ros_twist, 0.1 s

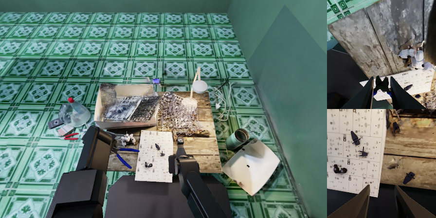R 345 -37 107, 29 11 -95, 6 -99 -10, 38. L 401 265 96, -5 -18 -98, 93 -37 2, 26. Base. Camera 219 25 798, 50 0 -86, 0 -100 0

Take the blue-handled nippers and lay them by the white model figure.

right_twist: {linear: {x: -0.032, y: -0.061, z: -0.015}, angular: {x: 0.09, y: 0.42, z: -0.85}}
right_gripper: {position: 0.043}
left_twist: {linear: {x: -0.013, y: 0.061, z: -0.032}, angular: {x: -0.02, y: 0.02, z: 0.36}}
left_gripper: {position: 0.000}
cmd_vel: {linear: {x: 0.000, y: 0.000}, angular: {z: 0.00}}
